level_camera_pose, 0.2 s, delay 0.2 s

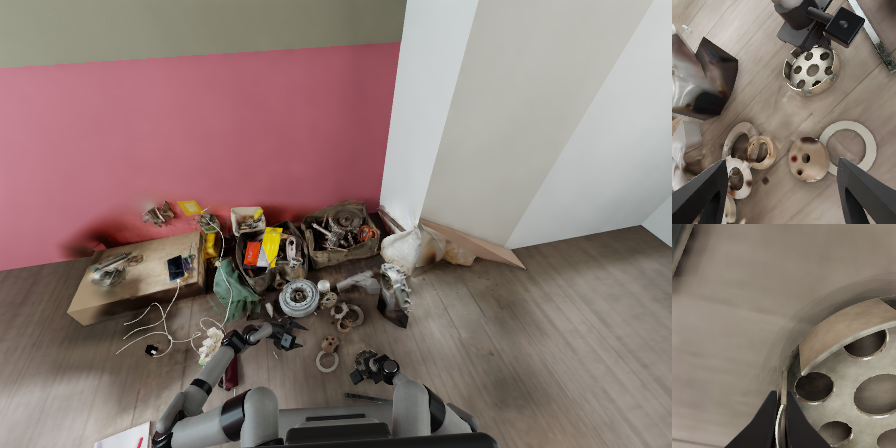R 157 1329 432, 0 100 -3, -42 3 91, 4. L -125 1074 484, 83 56 5, -31 53 -78, 57. Camera 1354, 0 71 71, 100 0 0
R539832358500600497458503591004 L469768371583556505469553422057

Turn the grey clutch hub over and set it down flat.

R539833359500600499457501590000
